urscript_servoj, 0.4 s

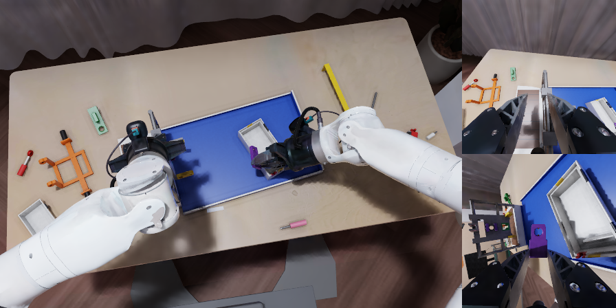R joints -7 -38 -27 -84 144 40 7, 429 -93 103, 8 78 -62, -6 -62 -79, 29. L joints 29 -41 -19 -121 -120 15 85, 482 149 222, 67 11 -74, 16 -99 0, 32. Camera 172 15 999, 31 -4 -95, -14 -99 0
servoj([-0.1299, -0.6606, -0.4665, -1.4709, 2.5189, 0.6934, 0.1249]) # right
rq_move(169) # right
servoj([0.5050, -0.7212, -0.3358, -2.1037, -2.0981, 0.2578, 1.4907]) # left
rq_move(161) # left

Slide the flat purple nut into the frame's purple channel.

servoj([-0.2699, -0.7456, -0.3687, -1.4017, 2.4519, 0.6928, 0.3424]) # right
rq_move(255) # right
servoj([0.4682, -0.7696, -0.2253, -2.0830, -2.0266, 0.1731, 1.4776]) # left
rq_move(158) # left
